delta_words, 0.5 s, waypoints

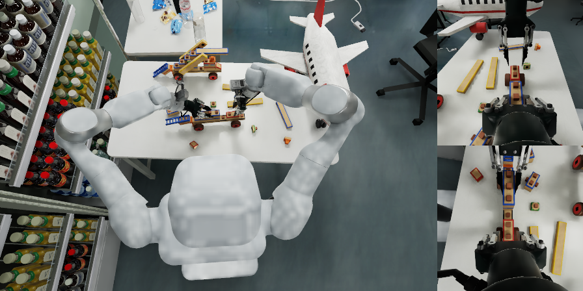R 67 1092 545, -25 97 -2, -10 0 100, 42. L -43 1101 537, 70 71 6, 9 0 -100, 31. Camera 1216, -1 95 32, 100 1 0

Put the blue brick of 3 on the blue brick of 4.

R right 0 tipaway 0 close 1 L left 6 down 12 near 4 tipnear 1 tipleft 1 close 31
